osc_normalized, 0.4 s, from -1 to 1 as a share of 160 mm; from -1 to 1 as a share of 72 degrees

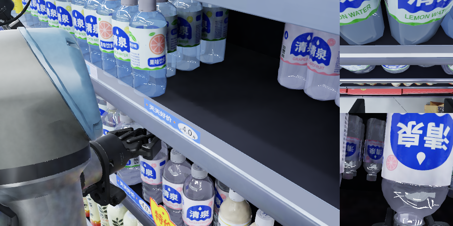R 496 12 179, 98 16 -8, -17 97 -14, 32. L 368 368 298, 46 1 -89, 0 -100 0, 88. Camera 99 -544 595, 54 69 -47, 79 -61 0

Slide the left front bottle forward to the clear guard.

[-0.001, 0.004, 0.002, 0.000, 0.000, 0.000, -0.06, 0.000, 0.000, 0.000, 0.000, 0.000, 0.000, -1.00]
